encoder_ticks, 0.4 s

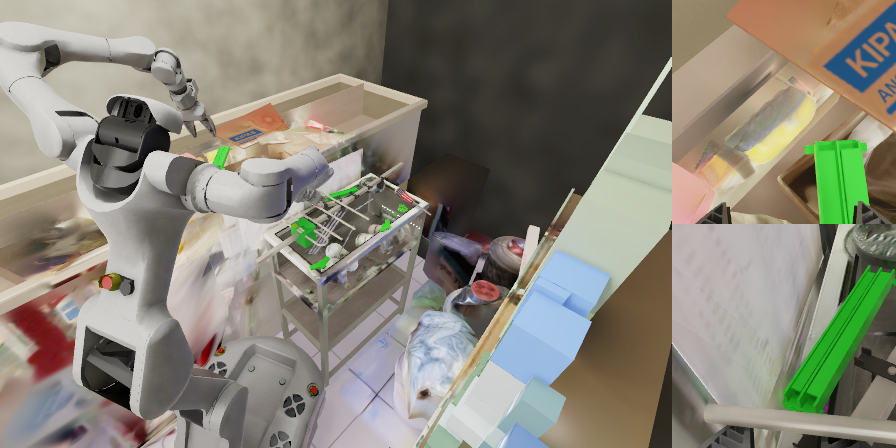R joints 28 -3 -137 -64 151 29 -33, 733 -34 48, 77 -1 -64, -17 -97 -19, 36. L joints -108 59 163 -109 -165 26 54, 554 385 366, 41 16 -90, 38 -92 1, 68. Camera -416 -560 978, 70 27 -66, 37 -93 0
2361,2009,489,1324,3761,2382,1668,36,821,2718,3899,806,176,2349,2661,68

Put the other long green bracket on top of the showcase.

2349,2015,491,1363,3765,2360,1683,38,821,2718,3899,806,176,2349,2661,70
